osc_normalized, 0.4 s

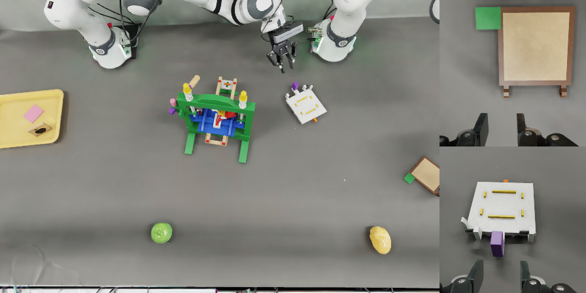R 157 287 98, 63 33 -70, 47 -88 0, 37. L 684 844 102, 3 3 -100, -69 72 0, 29. Camera 827 39 1061, -32 -4 -95, 0 100 -4

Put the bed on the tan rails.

[0.119, 0.109, -0.121, 0.002, 0.008, -0.010, 0.12, 0.003, 0.000, -0.006, -0.002, -0.004, 0.003, 0.30]
